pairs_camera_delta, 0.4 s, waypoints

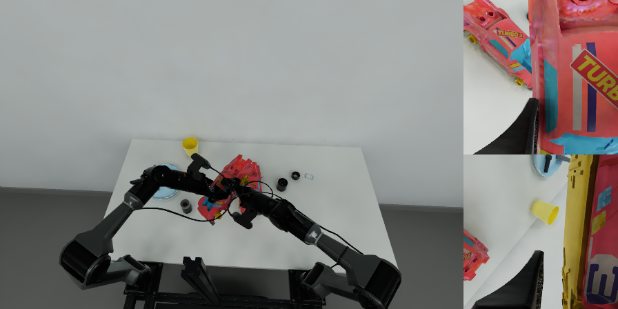R 4 115 834, -63 -24 74, -57 -52 -64, 91. L -49 115 831, 72 26 65, 57 32 -76, 93. Camera 1023, -1 -57 -82

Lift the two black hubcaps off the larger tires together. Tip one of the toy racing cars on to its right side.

R: position x=-4 y=-8 z=+2 rotation rx=+0.4 ry=-0.4 rz=+0.8 grip=+1 | L: position x=+0 y=+0 z=+0 rotation rx=+0.0 ry=+0.1 rz=+0.0 grip=-20
